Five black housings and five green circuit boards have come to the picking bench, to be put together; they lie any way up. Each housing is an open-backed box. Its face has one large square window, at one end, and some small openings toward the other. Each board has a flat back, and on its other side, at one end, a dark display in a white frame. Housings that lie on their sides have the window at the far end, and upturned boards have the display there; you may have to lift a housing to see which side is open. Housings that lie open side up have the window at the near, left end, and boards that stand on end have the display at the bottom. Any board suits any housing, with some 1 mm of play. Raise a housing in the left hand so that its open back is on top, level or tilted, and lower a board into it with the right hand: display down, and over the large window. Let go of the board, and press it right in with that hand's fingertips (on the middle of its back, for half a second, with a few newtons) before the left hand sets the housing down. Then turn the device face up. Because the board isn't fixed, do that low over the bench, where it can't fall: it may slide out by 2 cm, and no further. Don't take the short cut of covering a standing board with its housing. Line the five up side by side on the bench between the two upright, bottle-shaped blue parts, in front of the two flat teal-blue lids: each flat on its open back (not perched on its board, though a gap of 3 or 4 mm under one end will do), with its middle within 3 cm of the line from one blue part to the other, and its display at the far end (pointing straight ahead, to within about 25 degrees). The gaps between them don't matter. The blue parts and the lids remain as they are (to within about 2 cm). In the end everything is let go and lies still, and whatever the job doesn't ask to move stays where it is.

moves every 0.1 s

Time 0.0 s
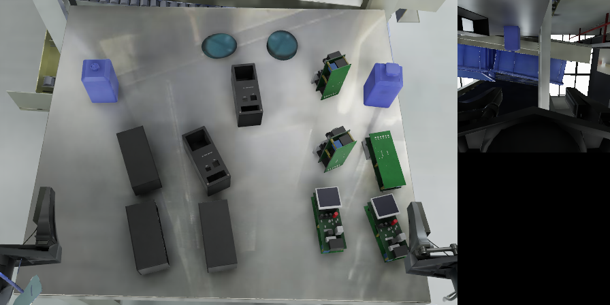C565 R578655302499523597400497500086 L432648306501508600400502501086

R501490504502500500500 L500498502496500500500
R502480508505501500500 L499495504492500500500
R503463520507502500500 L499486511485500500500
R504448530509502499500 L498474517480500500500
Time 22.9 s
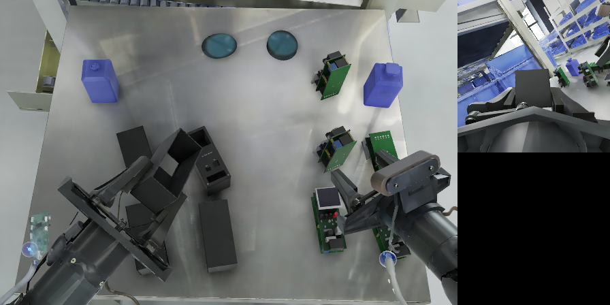C565 R549660320464547581409500459056 L484636306561498579566557450041

R494507514503501502500
R493514517
R493518517
R493519516
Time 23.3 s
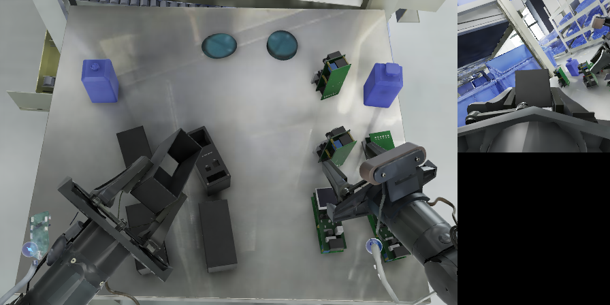C565 R548665325465546581408499461056 L484636306561498579566557450041

R493515513500499499500
R494512510
R496505506
R497501502
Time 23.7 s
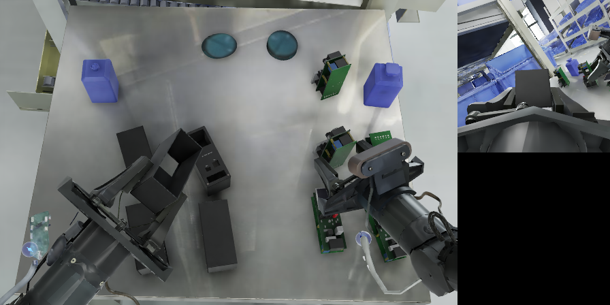C565 R546670329464548581408498460056 L484636306561498579566557450041

R498497500
R499497499
R499497499
R499496499
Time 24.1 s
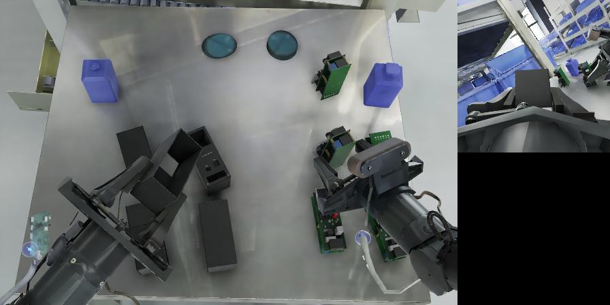C565 R546670329464547581408499460056 L484636306561498579566557450041

R499497499
R499498499
R500498499500500499460
R500498499500500500460
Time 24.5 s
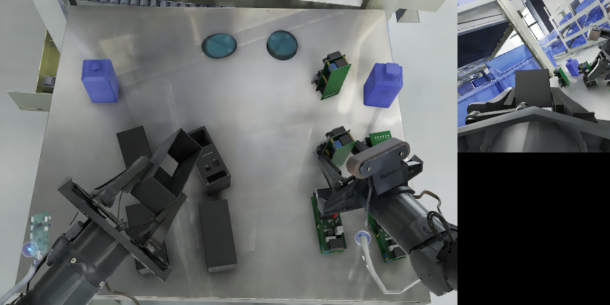C565 R546670329464547581409500459038 L484636306561498579566557450041

R500499500500500500460
R500500500500501500467
R500499500500501500467
R501500500500500500467
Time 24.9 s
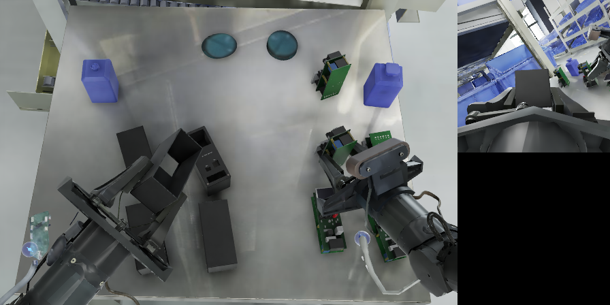C565 R546670329465547581408500460034 L484636306561498579566557450041

hold
hold
R501496497497500499490
R503493494495500498490
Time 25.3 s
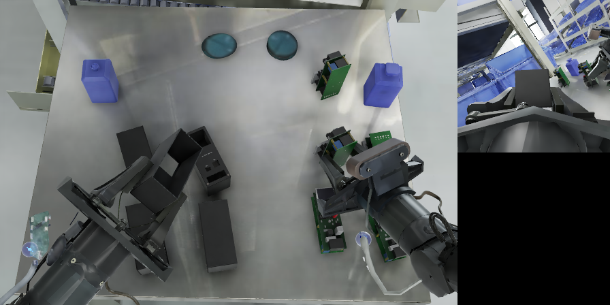C565 R546669328464548580409501459034 L484636306561498579566557450041

R500479495496497494490
R498466497499495490490
R485456502504486479490
R474453506507477470490
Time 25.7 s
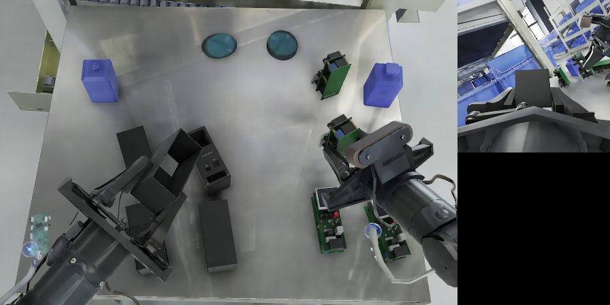C565 R544657328464552577414513451034 L484636306561498579566557450041

R459453503510467465490
R454456499511463464490
R466472496508472473490
R463473489508469476490
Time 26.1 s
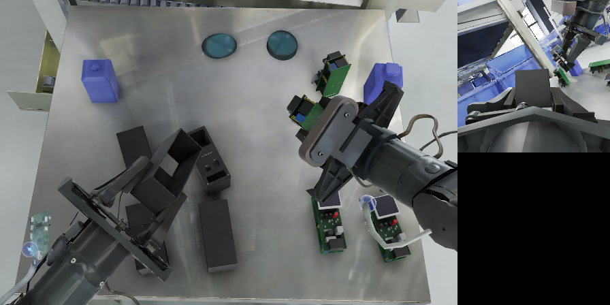C565 R531642329456557569447545428034 L484636306561498579566557450041

R456472483508464475490
R448464473512455472490
R445460465514451474490
R450463459516451477490
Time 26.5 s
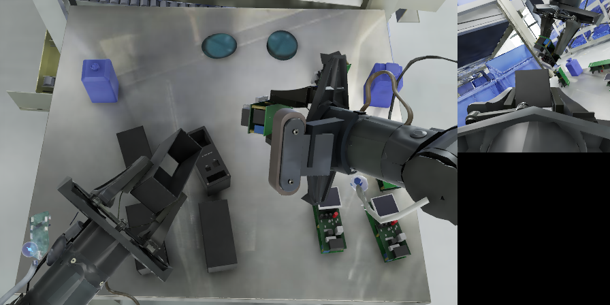C565 R515629322442562553499565424034 L484636306561498579566557450041

R454465456517451480490
R460477462515460485490
R464487468512469489490
R472503479506482494490
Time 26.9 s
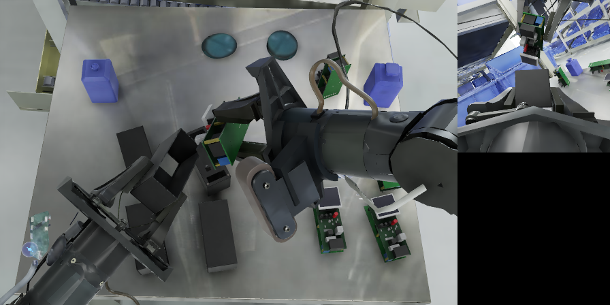C565 R502620311433563538540574446034 L484636306561498579566557450041

R478513487501491496490
R487514493499496498490
R493510497
R497507498
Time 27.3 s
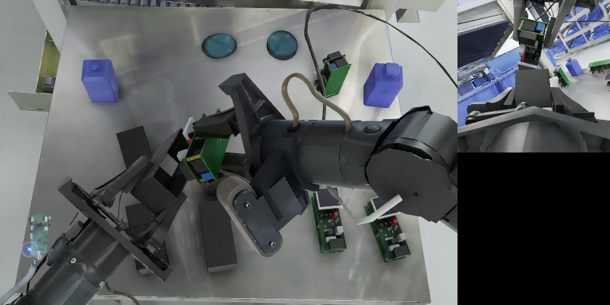C565 R498622309432564535544575450034 L484636306561498579566557450041

R498505498
R498505498497500499490
R498506497497500499490
R498505497
R499503498
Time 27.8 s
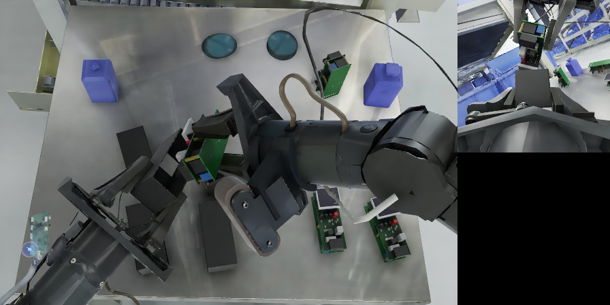C565 R498623309432565535545574449034 L484636306561498579566557450041

R500502498
R501501499
R501501499
hold
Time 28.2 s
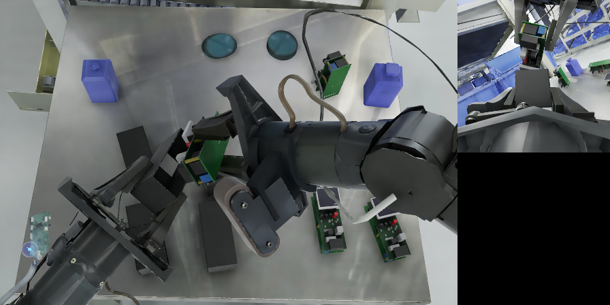C565 R498623309433565534545573449034 L484636306561498579566557450041

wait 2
R497502500500500501490
R495504500501500503490
R494505501501501503490
R493505501501501503490
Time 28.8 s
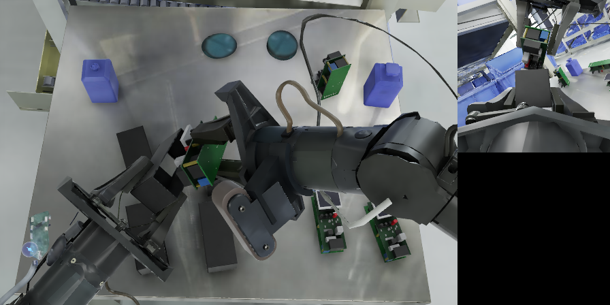C565 R497625309432565534544573448034 L484636306561498579566557450041

R493504500
R494504500
R495504501
R496503502
